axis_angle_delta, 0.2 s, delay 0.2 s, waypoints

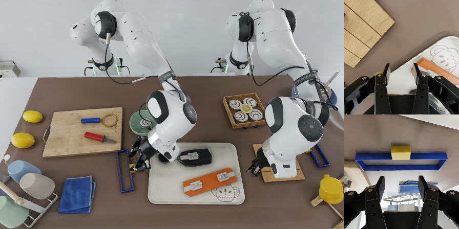R 685 -187 70, 14 -63 -76, 98 21 0, 56. L 722 285 77, -9 -12 -99, 74 -67 1, 46. Camera 1044 -44 891, -58 3 -81, 3 100 1

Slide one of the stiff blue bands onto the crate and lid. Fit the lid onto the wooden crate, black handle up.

right rotation: 0.55 -0.83 0.10 0.2; gripper: 5.6
left position: -3.7 10.1 2.0; rotation: 0.11 -0.16 -0.98 35.1; gripper: 4.5
